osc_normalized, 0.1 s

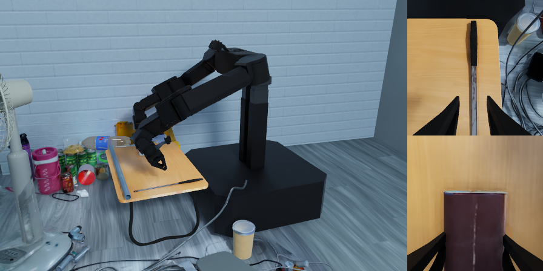R 522 -298 22, 0 35 -94, 100 1 0, 61. L 511 142 102, -57 -1 -82, -1 100 0, 34. Base. Camera 840 1598 790, -32 -88 -34, -94 34 0

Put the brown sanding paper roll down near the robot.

[-0.006, 0.006, 0.007, -0.003, 0.012, -0.003, -0.10, 0.000, 0.000, 0.000, 0.000, 0.000, 0.000, 0.30, 0.000, 0.000, 0.000]
